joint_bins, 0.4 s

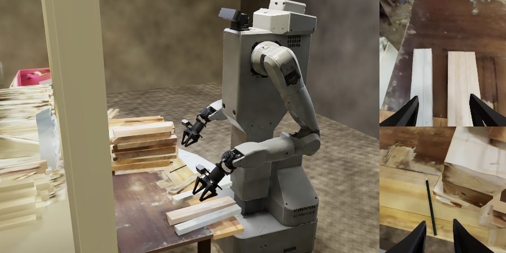R joints 48 -15 -1 130 -5 -33 8, 299 -220 131, 71 20 -67, 28 -96 0, 29. L joints -29 3 9 -118 10 40 -3, 420 320 120, 76 10 -65, 16 -99 3, 56. Camera 946 1710 979, -31 -89 -34, -94 33 0

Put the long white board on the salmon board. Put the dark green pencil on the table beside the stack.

123 118 133 112 129 140 138 82 132 134 131 136 140 140 118 164
